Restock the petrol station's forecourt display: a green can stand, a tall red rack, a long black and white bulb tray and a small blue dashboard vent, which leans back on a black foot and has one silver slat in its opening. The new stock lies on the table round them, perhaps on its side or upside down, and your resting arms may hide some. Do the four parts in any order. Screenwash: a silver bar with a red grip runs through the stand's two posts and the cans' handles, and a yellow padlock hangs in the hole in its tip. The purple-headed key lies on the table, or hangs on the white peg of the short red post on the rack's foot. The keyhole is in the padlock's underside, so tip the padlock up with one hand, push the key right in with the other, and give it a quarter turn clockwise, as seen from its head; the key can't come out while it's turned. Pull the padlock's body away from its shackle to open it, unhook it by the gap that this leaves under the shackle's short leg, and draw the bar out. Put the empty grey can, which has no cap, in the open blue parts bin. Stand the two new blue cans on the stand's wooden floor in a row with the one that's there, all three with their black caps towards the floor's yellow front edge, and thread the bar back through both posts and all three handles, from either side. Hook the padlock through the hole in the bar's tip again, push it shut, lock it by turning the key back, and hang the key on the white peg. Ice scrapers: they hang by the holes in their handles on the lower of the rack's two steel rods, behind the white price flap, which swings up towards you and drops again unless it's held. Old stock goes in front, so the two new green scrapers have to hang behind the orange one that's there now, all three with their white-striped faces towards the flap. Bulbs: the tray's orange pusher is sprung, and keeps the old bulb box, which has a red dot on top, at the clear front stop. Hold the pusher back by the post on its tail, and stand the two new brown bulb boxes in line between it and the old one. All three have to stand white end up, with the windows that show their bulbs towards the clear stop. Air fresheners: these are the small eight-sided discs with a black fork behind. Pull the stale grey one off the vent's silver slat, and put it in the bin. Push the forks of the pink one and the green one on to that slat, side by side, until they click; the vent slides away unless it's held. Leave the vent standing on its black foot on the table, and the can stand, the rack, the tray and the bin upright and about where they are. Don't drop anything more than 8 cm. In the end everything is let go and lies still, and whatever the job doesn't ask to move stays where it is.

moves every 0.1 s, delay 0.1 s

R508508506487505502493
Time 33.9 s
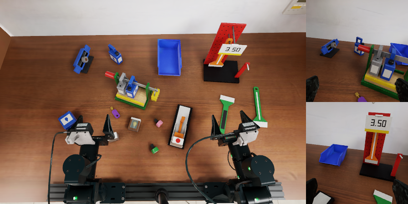C568 R564648302485504599599495515093 L450653302500508600600491501093

R515515513473509504493
R518516517466511505490
R519502519469512506493
R517501520471512506490
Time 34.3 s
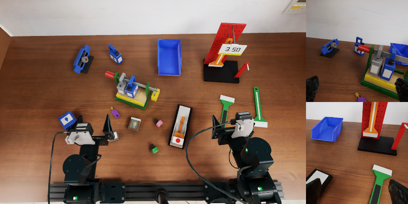C568 R567659304491539592599500510082 L450653302500508600600491501093

R516501521471511507493
R516502522471512506490
R516503524471512506493
R516504526471512505490
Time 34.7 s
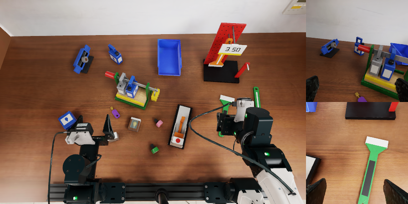C568 R572667308498575566600506496069 L450653302500508600600491501093

R517507527471513505493
R518507528471513504493
R518509528471513504500
R517515528473512504500
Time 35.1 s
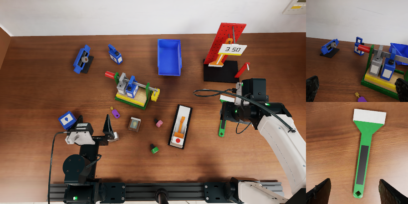C568 R577675311500597526598505482058 L450653302500508600600491501093

R516521527475511503500
R511519521487506501500
R506515516498502499500
R504503512504501499500
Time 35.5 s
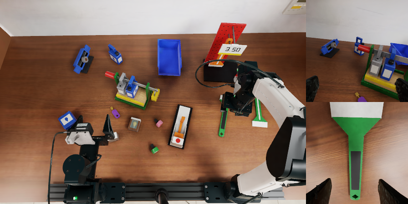C568 R580683316498600497596501473057 L450653302500508600600491501093

R503499509503501499500
R503499505
R503499505
R503499505
R503499505
R503499505
R503499505
R503499505
R502499505
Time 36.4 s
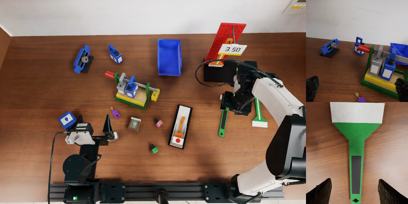C568 R580684317499600498596501472057 L450653302500508600600491501093

R502498505
R501498504
R501499502
hold
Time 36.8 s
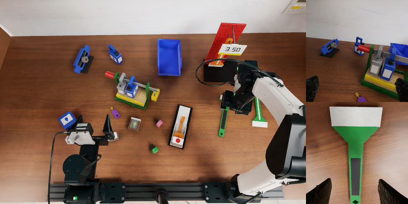C568 R581684318499600499596500472057 L450653302500508600600491501093

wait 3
R500510502501500500494
R501521504501500500494
R500526498
R499529488495500500500
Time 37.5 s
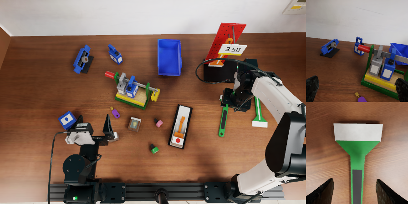C568 R581686322500600505596501472052 L450653302500508600600491501093

R498528484494500500500
R498526485495500500500
R498519485495500501500
R498513484495500501500
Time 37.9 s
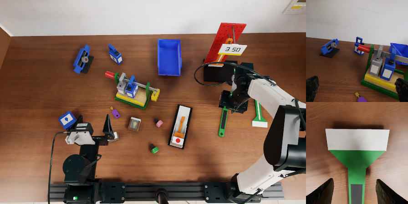C568 R582692323500600504596501472052 L450653302500508600600491501093

R498509485495500501500
R498509486496499501500
R497509486496499501500
R497509486496500501500
R498506489496500500500
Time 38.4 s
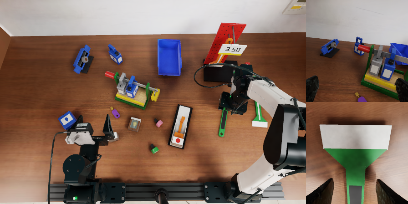C568 R582694321500600503596501472052 L450653302500508600600491501093

R498503494
R499502496
R499502496
R499501498
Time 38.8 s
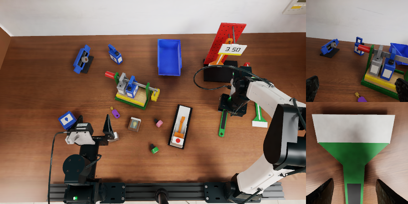C568 R581695320500600501596500472052 L450653302500508600600491501093

hold
hold
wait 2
R500499501500500500460
R500499501501500500460
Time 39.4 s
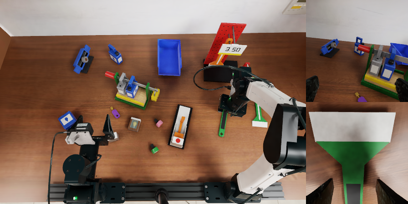C568 R581695319500600500596500471041 L450653302500508600600491501093

R500499501501500500479
R500499500500500500489
R500499499500500500489
R500499501501500500489
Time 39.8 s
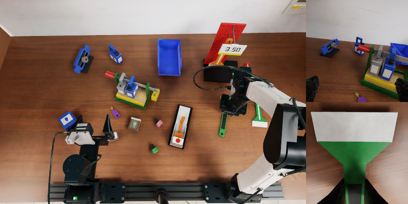C568 R581695319500600500596500471022 L450653302500508600600491501093

R498471504504498500490 L515492501489505491500
R496442507507496500490 L530484502478511483500
R484432506519486499490 L539470502474513476491
R472432512534477499490 L540458503477511473491
R463445499537469498490 L542461503476512471491
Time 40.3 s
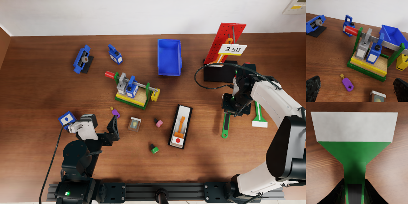C568 R579683317501600507597501476022 L459653302513536592597476495087

R462460485533467498490 L543463504474512470495
R463466484533467497490 L545462503474512470494
R461464485534466497490 L547461502474513469495
R459462485534465497490 L547460502474514469493
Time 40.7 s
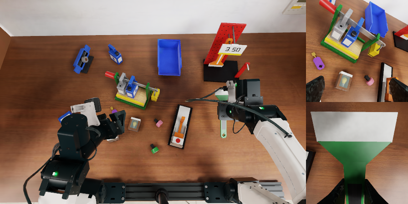C568 R569669314497589545600500507022 L470646302535559573587450499078

R459463484534465497490 L548461501474514468495
R459464484534465496490 L550461500473515468493
R458464483534465496490 L551461498472516468495
R457464482534465495490 L550460498472516469493
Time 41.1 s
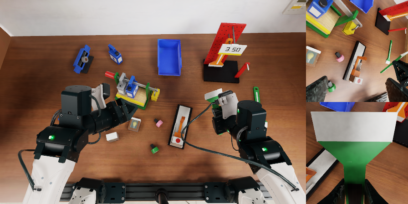C568 R558658310480566572593489536022 L484639302560567544569429513069

R456464481534465495490 L550458497473516468495
R456464479535465494490 L549458497472515468494
R456464478536465494490 L548458496471515468500
R456463476537464494490 L549461497474514470500
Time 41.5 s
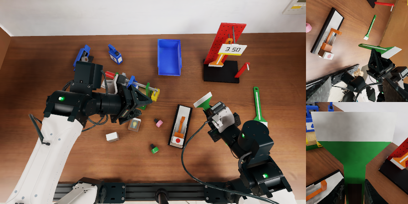C568 R546645305457535583577468554022 L498632303582556512551420531061

R456465474536464493490 L550464498477513472500
R455468472536464493490 L538474496485508481500
R454470471535464493490 L525484494490504489500
R455469470536464492490 L512488494494501494500
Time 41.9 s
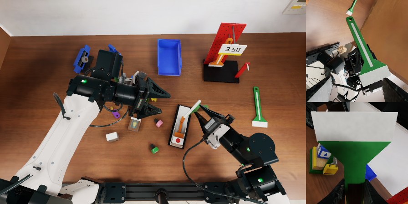C568 R534632301432504574558441557022 L511626303593537493536417543061

R456466470537465492490 L506493495496500496500
R468479475527473493490 L502494495497501497500
R480493481516480494490 L502493495499501497500
R489494486511488497490 L502492495500502497500
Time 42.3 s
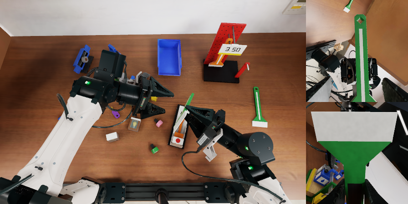C568 R523624296414488550539422549022 L513626303593535493534419547061

R494493489508492498490 L502493495500502497500
R496494491506495499490 L501493496501502498500
R498493493505496499490 L501495497
R498494494505497500490 L501496498
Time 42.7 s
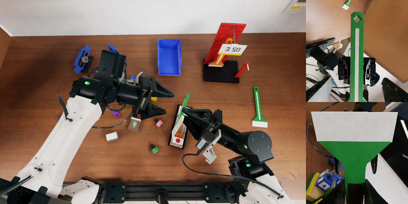C568 R521624294411488544535420548022 L513625302594534491534418547061

R498493495505497500490 L500497499
R499494496504498500490 L500498500
R500497498
R500497499
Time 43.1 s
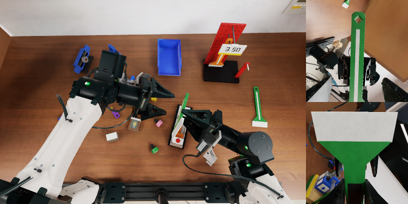C568 R521623293410487541533418547022 L514624301594533491533418547061

R500497499 L500498501
R500497500 L500498501
R500497500 L500498502
R500498500 L500498502
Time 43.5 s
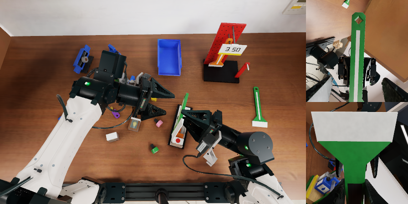C568 R521623292410487541533418546022 L514624301594533491534418547061

R500498500 L500499502
hold
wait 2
L505503500
L511505500
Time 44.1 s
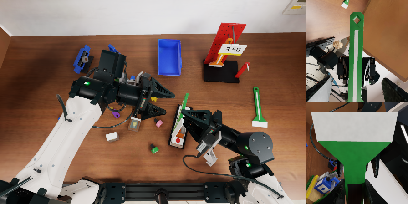C568 R521623292410487540533418546022 L514624301594533491533417546061

L515508499499499500494
L514514497496498502494
L513519495493497503494
L513519496494497503500
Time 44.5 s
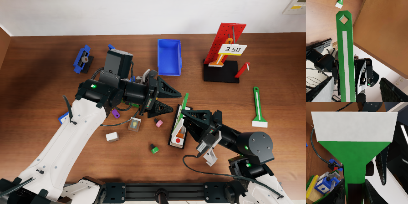C568 R521623292410487540533418546022 L519623302595531491532414540055

L513519496494496503494
L513519496494496504500
L507517496493496504500
L504516496494497504500
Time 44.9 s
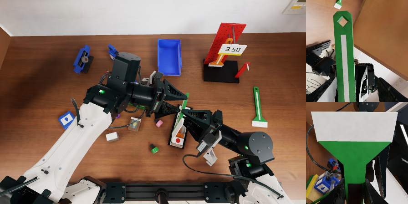C568 R521623293410486542534418546022 L523624302595531493531414540048

L504516494494499503500
L504516494495500503500
L503516494495500503500
L503516494495500503500
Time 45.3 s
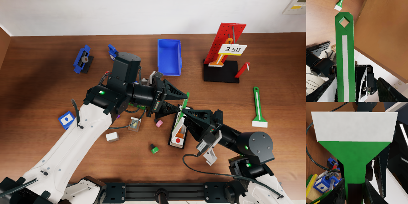C568 R521623293410486542534418546022 L523624302595531494531415542048

L503516494495500503500
L503516494495500503500
L501515495495500503514
L498513497495500503514
L500514497495501502508
R501498501 L502513499496500502500
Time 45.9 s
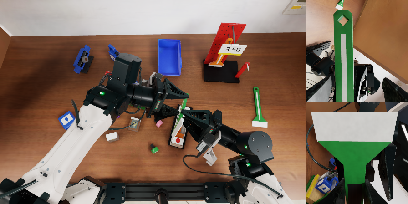C568 R521623293409487540533418547022 L524625301594532493532416543061

L503513500497500501500
L504513501497500501500
L502514502496499502500
L500514502496499502500
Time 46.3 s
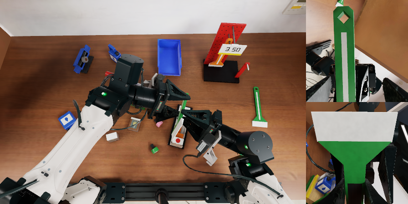C568 R521623293409487540533418547022 L525625300594532492532415542062

L499513503496498502500
L499513503496498502500
L499513503496498502500
L499512503497498502500
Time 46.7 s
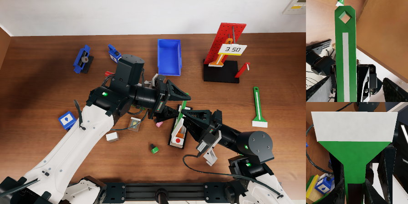C568 R521623293409487540533418547022 L525626300594532492532416543062

L499510503497498502500
L499506503
L499503502
L499502501
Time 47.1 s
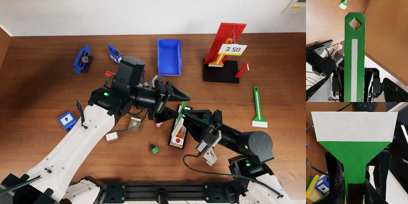C568 R521623293409487540533418547022 L525628301594533492533417545062

hold
hold
hold
hold
L500499500501501500460
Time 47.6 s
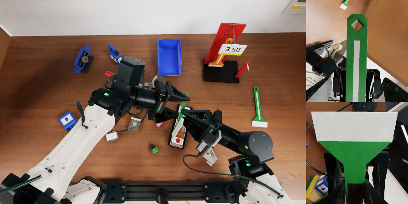C568 R521623293409487540533418547022 L525629301594534492533418546062

L500499500501501500460
L500499500501501499468
L500498500501501499486
L500498500501501499488
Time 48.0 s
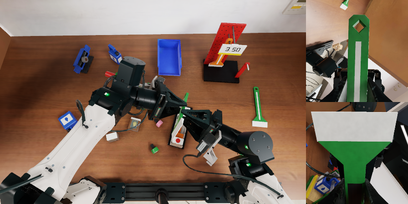C568 R521623293410487540533418546022 L525629301594534492533418546022

L500498500501501499488
L500498500501501499488
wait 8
R500501500499500500540
R500501500499500500540
R500501500499500500529
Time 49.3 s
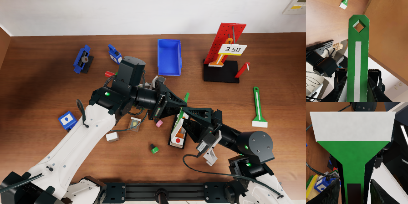C568 R521623293410487540533417546048 L525629300594533491533417544022

R500501500499500500507
hold
hold
hold
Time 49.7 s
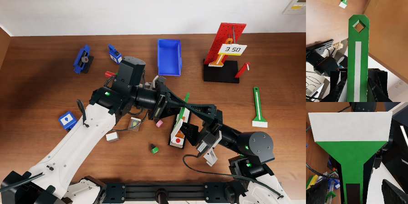C568 R521622292410486540533417546066 L525629300594532490533416544022

hold
R515512496495501500500
R531522491492502500500
R543526490487507502500
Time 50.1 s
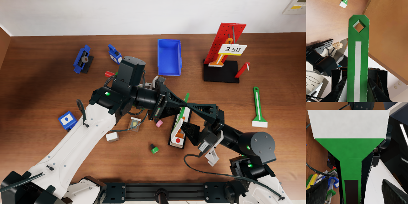C568 R524622293411486543535418545066 L525629300594533490533417545022

R544531491481509504500
R542519500477516508500
R541510509475522510500 L500498500
R541507514475526511496 L500498499
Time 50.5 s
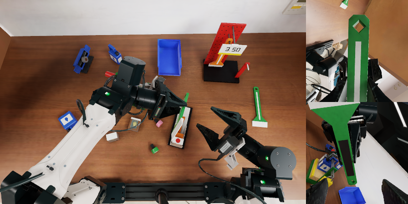C568 R540628292421492561547430553066 L525629301594533491533418546022

R544500518478530510500 L500498499
R547504521476533510495 L510512496510503510490
R549509524474534509500 L520527494519506521490
R551508524475535509500 L528545493527510529490
